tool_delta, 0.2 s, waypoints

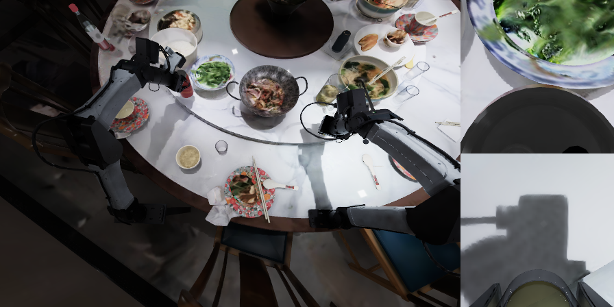R 381 616 300, 12 92 36, 94 1 -33, 45. L -226 568 518, 39 76 51, 80 -1 -59, 57. Camera 718, -3 95 31, 100 3 0

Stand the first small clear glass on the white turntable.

R532486499497508503495 L510467507506501494495
